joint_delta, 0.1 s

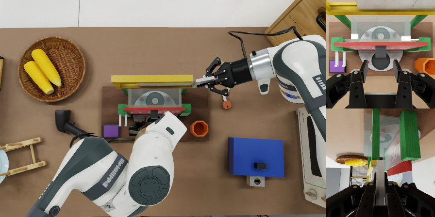R joints 1 33 2 -84 60 98 66, 659 -110 177, -15 86 -48, -99 -17 0, 11. L joints -28 1 -11 -116 19 134 -49, 531 47 195, 38 2 -93, 0 -100 -3, 50. Camera 484 11 870, 13 1 -99, -1 -100 -1

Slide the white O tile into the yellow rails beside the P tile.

R506514502515498517507490 L500500500500500500500501
